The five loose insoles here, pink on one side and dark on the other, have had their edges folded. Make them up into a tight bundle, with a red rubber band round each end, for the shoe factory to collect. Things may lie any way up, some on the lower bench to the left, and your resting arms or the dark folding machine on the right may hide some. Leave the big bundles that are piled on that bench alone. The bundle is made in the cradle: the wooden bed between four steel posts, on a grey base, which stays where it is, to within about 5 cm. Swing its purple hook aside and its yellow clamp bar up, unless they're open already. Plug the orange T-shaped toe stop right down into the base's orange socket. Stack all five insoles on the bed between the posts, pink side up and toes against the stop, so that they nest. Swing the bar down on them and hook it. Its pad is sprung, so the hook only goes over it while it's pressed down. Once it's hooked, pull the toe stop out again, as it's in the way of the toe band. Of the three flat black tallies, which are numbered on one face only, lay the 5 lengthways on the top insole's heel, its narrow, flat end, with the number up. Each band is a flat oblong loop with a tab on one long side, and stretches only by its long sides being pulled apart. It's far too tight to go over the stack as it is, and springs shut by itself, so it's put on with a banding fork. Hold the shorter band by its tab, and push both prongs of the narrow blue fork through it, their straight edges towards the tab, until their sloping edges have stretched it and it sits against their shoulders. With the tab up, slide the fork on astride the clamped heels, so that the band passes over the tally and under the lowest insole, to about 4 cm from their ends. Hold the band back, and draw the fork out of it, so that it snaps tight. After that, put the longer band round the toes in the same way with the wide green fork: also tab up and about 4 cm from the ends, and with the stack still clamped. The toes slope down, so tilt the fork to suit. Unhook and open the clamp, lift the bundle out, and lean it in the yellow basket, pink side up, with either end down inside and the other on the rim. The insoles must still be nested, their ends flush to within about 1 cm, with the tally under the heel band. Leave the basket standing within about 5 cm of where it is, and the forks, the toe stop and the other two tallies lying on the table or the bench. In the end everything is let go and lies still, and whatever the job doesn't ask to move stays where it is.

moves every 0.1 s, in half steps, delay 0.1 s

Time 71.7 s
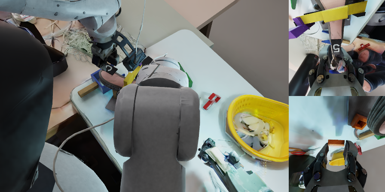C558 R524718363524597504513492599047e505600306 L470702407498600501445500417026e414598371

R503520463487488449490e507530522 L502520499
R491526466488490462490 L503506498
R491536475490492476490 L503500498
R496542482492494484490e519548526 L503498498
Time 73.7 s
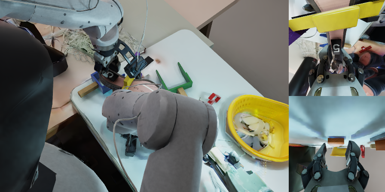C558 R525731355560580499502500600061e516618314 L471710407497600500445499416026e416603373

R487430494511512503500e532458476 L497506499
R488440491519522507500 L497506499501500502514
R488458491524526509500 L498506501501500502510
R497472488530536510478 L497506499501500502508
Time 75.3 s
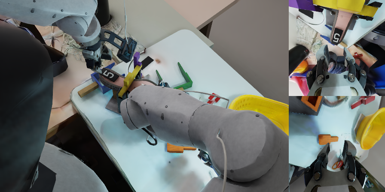C558 R531715362543586526589455502040e543611298 L465701407517598512486515402044e399594370

R530514540539548518500 L454538486506440472500
R534516547538550516500e470480516 L454550486505440471500
R549506559541552510500e464482522 L454558486507442470500
R563504571547556511500e488514519 L454568484506446475500
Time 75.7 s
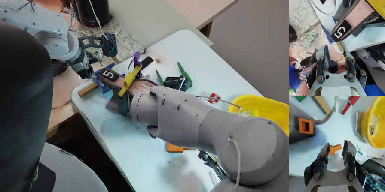C558 R534718368542585533589469468040e547616298 L458707407529592528527520406044e386596370

R565508575547556511500 L460574480502450477500
R553516563537548510500 L469560484501464483500
R539522556530540514500e504554518 L476548484500474488500
R527522544523528511500e488530519 L490524492501488494500
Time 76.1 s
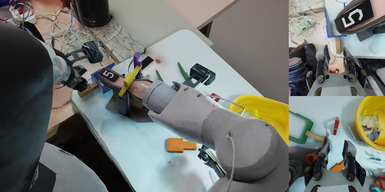C558 R546719383549577541572490432040e547623301 L452719405532586541558517420044e379606373

R524518535517520504500 L495512492
R512514516508510502500
R503506505
Re495494503
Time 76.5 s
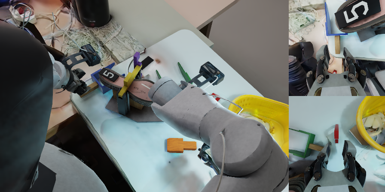C558 R550722388551574543564500423040e546627303 L451721404532585542560516422044e378609374

Re495494503
hold
hold
hold
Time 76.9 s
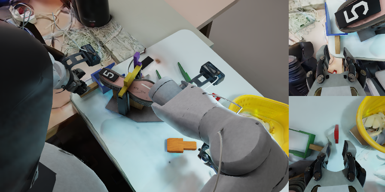C558 R550722388551574543564501423040e545627304 L451721404532585542560516422044e378609375

R501514502500500500493 L501514502
R505526504500500500493 L504526507
R509540504497498499495e475504520 L506542510
R513546506e468504524 L509548511
R516536507 L506544506
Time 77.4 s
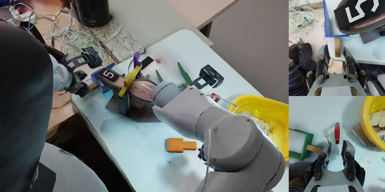C558 R550728389550575543564501423033e543628306 L452726406532585542560516422044e381612376

R516530507 L506536506
R506520501 L504520502
R503510501e486494508 L503508501
R500502500500500500468e477484509 L503500501500500500460
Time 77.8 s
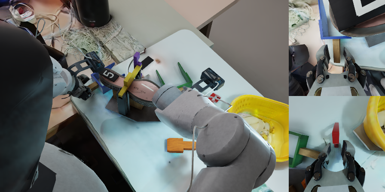C558 R552732390551575542564500423033e540630308 L452732407531585542560516422044e384616378

R503498501502500499468 L502500499500500500460
R504498500502500499480 L502500499500500500469
R502500499500500500490e477484509 L502500499500500500478
R502500499500500500490e477484509 L502500499500500500478
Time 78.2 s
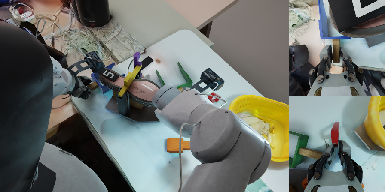C558 R552732390550575543564501423012e538628309 L452732407532585542560516422023e384616378

R503498501499500498490 L502500499498500501478
R502486499 L497490507500504500490
R500472500 L494482513501506502490
R488452500499498506490 L484476538502514503490
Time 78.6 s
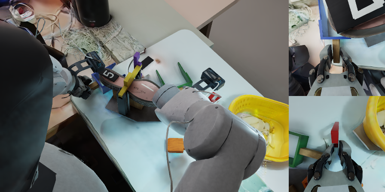C558 R552731390551575543564500423012e535625310 L452731407532585541559516421023e384615378

R480442498497496511490e489440483 L478476556505522504490
R468436501495494519490e489434479 L462474587510528508490
R462438500493494523490 L457474597511536510490
R441436499492490533490 L455460610515546509490
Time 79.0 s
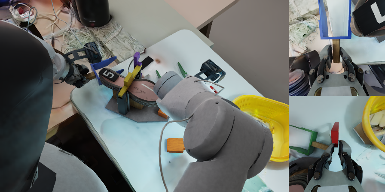C558 R546721389541582541566504425012e534615306 L449727418537585537541520411023e382610376

R425432500490488544490 L460450610519552507490
R408422500489486554490 L469438590522554505490
R402414502489486558490 L477434569523554502490
R401412503488486560490 L495426538527556498490
